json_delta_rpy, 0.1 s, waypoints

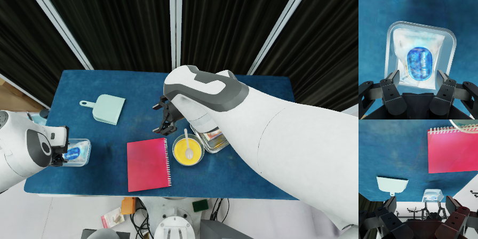R 457 104 176, -9 69 -72, -99 -13 0, 85. L 333 463 59, 1 -1 -100, -98 -22 0, 63. Camera 192 13 832, 38 0 -92, 8 -100 3

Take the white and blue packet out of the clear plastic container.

{"right": {"rotation": {"roll": -0.3, "pitch": -0.2, "yaw": 0.5}}, "left": {"position": {"x": 3.3, "y": 2.7, "z": -23.0}, "rotation": {"roll": 0.3, "pitch": 0.2, "yaw": 0.0}}}
